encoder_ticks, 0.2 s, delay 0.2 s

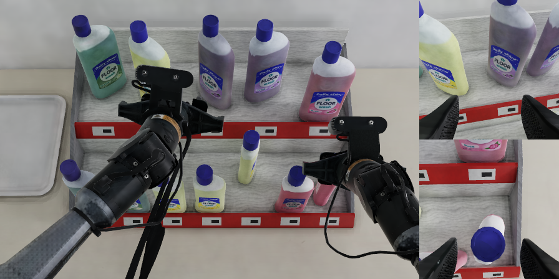R joints 13 84 -59 -14 37 24, 372 -249 198, 55 -5 -83, -6 -100 1, 55. L joints -39 102 -90 36 39 -47, 447 42 292, 78 -14 -60, -18 -98 0, 55. Camera 5 -6 967, 48 0 -88, -1 -100 0
2193,3001,1376,1893,2471,2327,55,1600,3203,1023,2454,2496,1509,55

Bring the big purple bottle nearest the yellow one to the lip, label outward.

2136,2996,1389,2047,2437,2070,56,1687,3298,872,2256,2377,1802,56
